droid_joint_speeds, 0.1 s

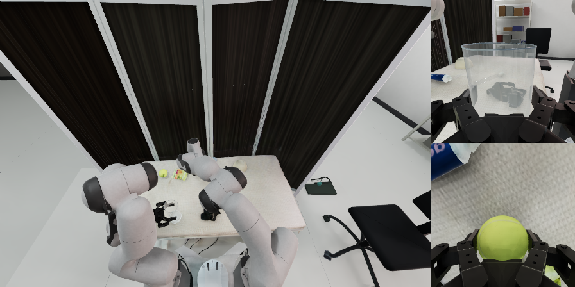R joints 47 52 -23 -82 22 129 91, 628 107 44, 0 0 -100, -88 47 0, 60. L joints -12 21 52 -160 -69 79 135, 276 214 144, 29 -95 -12, -95 -30 0, 71. Camera -122 -7 1097, 71 -3 -71, -3 -100 1

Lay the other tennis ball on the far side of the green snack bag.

[-0.01, 0.05, 0.02, 0.01, 0.01, 0.04, 0.00, 0.77, 0.00, 0.00, 0.00, 0.00, 0.00, 0.00, 0.00, 0.63]
